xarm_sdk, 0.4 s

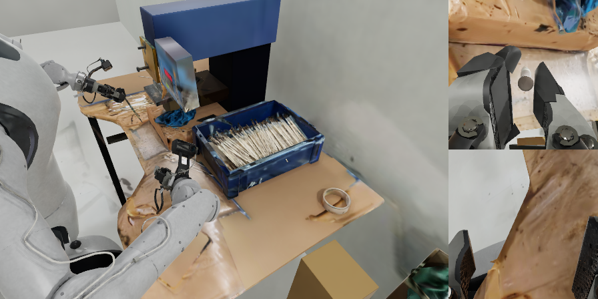R 339 -74 121, -4 94 -34, 82 -16 -56, 63. L 315 386 158, 83 -34 -44, -8 -85 52, 7. Camera 212 -709 751, 35 67 -66, 88 -47 0
right.set_servo_cartesian([339.4, -74.3, 121.2, -121.1, -49.5, 27.3])
right.set_gripper_position(445)
left.set_servo_cartesian([315.3, 386.5, 158.4, 130.1, -47.2, 35.8])
left.set_gripper_position(51)

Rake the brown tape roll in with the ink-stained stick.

right.set_servo_cartesian([340.9, -75.4, 121.6, -115.1, -47.1, 21.8])
right.set_gripper_position(452)
left.set_servo_cartesian([319.6, 411.5, 160.3, 133.1, -49.2, 36.1])
left.set_gripper_position(0)
